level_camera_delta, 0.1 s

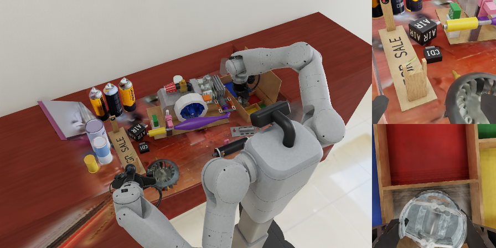R 287 1133 1124, 19 98 7, 38 -1 -93, 50. L -188 983 606, -6 57 82, 99 -3 10, 82. Camera 1178, 0 76 65, 100 0 0

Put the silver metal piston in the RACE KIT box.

R500504499500500500458
